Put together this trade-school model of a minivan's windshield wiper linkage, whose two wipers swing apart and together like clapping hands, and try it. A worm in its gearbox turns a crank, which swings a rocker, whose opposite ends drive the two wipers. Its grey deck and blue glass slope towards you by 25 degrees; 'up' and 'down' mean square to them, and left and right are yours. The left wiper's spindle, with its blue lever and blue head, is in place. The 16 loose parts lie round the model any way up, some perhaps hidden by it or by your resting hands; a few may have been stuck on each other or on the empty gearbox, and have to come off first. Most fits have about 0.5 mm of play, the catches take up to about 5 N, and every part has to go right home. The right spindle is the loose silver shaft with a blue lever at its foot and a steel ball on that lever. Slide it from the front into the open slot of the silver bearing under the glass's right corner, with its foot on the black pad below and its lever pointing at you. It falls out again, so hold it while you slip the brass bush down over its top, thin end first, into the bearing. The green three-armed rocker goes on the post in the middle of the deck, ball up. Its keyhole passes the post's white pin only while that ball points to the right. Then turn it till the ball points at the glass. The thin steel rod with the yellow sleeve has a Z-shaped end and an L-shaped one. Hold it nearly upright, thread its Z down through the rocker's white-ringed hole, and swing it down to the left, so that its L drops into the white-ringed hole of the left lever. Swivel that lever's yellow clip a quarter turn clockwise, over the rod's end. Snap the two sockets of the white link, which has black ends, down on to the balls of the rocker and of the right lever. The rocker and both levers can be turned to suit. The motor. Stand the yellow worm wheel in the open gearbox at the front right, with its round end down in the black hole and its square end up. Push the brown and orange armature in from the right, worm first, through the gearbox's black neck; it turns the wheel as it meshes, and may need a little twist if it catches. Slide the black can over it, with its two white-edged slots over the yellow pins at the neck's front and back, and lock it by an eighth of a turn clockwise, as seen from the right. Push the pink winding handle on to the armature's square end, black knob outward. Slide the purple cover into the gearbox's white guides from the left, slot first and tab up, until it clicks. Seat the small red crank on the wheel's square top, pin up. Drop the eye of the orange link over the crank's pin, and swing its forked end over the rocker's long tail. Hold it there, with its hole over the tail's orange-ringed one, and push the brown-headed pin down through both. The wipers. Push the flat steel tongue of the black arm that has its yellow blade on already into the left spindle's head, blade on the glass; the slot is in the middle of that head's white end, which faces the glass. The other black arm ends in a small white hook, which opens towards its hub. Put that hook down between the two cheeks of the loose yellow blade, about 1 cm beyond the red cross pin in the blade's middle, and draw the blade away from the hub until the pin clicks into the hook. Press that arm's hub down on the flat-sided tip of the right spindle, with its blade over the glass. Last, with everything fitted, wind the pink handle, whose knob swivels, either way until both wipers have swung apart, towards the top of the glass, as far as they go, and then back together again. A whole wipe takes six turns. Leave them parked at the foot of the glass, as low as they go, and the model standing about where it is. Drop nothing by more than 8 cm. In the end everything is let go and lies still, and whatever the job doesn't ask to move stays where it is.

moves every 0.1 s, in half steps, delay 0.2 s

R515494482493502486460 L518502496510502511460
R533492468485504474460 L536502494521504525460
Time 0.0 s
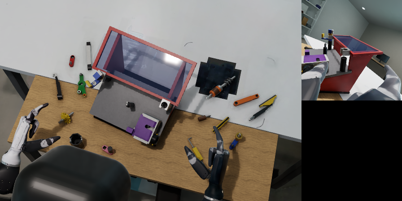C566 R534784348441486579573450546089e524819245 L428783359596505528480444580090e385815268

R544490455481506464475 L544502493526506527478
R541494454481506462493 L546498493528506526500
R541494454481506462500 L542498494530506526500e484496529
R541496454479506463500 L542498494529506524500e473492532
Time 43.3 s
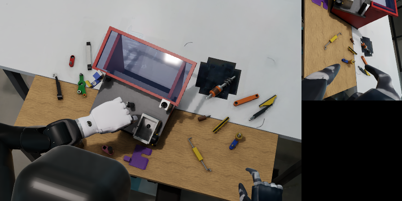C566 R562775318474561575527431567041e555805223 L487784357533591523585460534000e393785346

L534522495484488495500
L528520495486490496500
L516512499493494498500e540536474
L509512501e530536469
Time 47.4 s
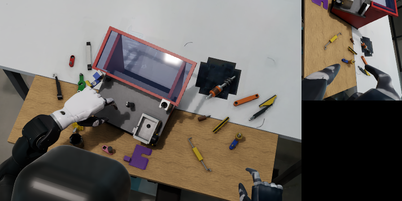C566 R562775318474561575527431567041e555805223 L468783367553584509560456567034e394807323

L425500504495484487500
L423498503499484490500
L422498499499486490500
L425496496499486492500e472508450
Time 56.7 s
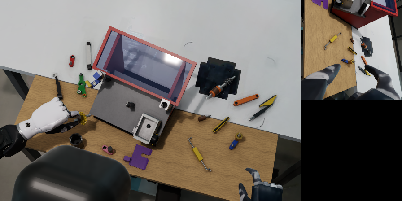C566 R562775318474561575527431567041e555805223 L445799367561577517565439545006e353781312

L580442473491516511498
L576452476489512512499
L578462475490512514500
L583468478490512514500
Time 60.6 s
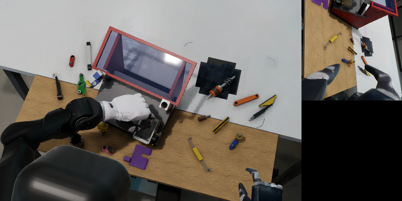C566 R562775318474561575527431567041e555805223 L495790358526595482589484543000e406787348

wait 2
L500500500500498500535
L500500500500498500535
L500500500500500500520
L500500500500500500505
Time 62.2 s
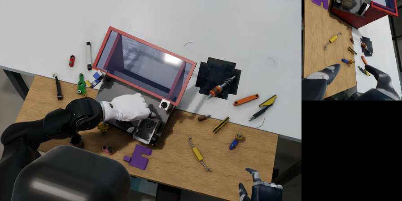C566 R562775318474561575527431567041e555805223 L495790358526595482589484543029e405787348

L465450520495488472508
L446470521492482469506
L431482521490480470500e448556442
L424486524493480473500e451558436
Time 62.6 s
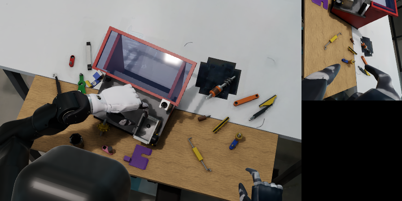C566 R562775318474561575527431567041e555805223 L488779361541589481583473549034e399788346

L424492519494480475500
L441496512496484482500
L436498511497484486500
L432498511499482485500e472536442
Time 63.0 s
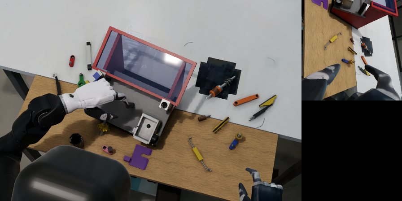C566 R562775318474561575527431567041e555805223 L477776366556581484571462559034e391795336

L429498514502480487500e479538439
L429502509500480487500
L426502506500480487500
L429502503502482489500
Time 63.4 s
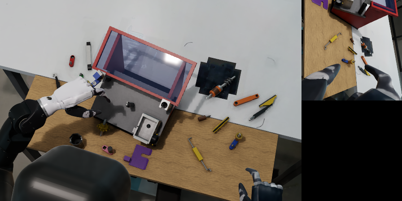C566 R562775318474561575527431567041e555805223 L464774368566575492559455567034e385801327

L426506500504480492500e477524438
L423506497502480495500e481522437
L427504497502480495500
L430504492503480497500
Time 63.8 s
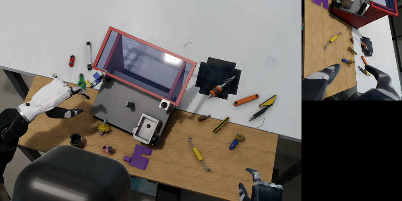C566 R562775318474561575527431567041e555805223 L450774370572570503546450573034e379805316

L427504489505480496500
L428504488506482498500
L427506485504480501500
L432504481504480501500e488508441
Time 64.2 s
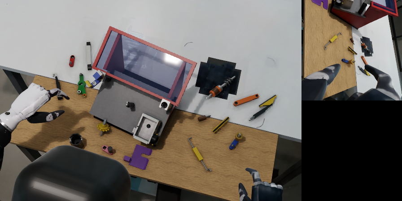C566 R562775318474561575527431567041e555805223 L434774369573567516533446577034e375807303

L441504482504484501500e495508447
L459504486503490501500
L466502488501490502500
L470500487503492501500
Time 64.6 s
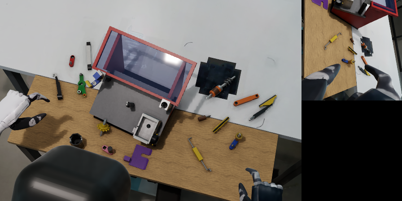C566 R562775318474561575527431567040e555805223 L424774367570567526524443579034e372808295

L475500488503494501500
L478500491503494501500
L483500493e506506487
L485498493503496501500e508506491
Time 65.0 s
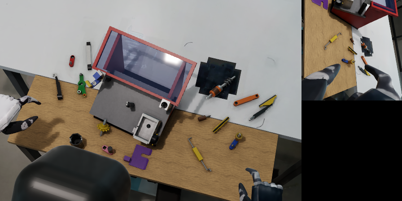C566 R562775318474561575527431567040e555805223 L418774365568567530521443580034e371808290

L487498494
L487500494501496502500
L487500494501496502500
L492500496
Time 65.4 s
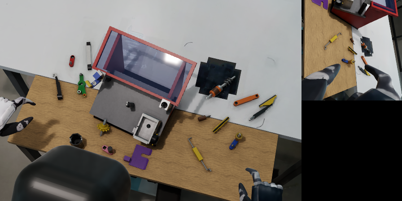C566 R562775318474561575527431567040e555805223 L415774364566567534519442579034e371809288

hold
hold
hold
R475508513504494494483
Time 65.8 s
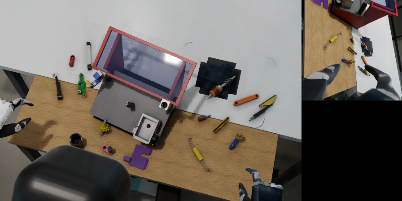C566 R562775318474561575527431567040e555805223 L414774363566567534518442579034e371808287

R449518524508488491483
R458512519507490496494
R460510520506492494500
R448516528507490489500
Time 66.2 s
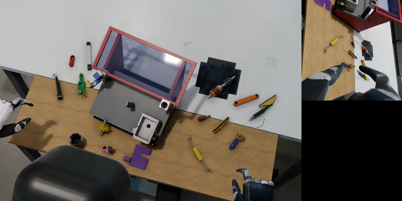C566 R555778320472561574520428566025e552807225 L414774363565567535518442579034e371808286

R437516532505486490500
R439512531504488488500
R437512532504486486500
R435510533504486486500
